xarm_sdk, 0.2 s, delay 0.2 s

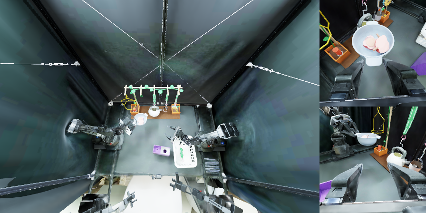R 54 -56 239, 49 86 -11, 87 -49 2, 60. L 104 236 241, 54 -60 -59, -73 -69 3, 43. Camera -217 19 1254, 44 -1 -90, 2 -100 2
right.set_servo_cartesian([54.4, -56.1, 239.5, 171.5, -83.8, 69.0])
right.set_gripper_position(845)
left.set_servo_cartesian([103.9, 236.1, 241.3, 176.7, -53.6, -43.9])
left.set_gripper_position(609)

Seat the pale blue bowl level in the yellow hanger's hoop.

right.set_servo_cartesian([54.6, -56.1, 239.5, 171.5, -83.8, 69.0])
right.set_gripper_position(850)
left.set_servo_cartesian([114.4, 247.6, 273.1, 178.2, -54.8, -25.8])
left.set_gripper_position(346)
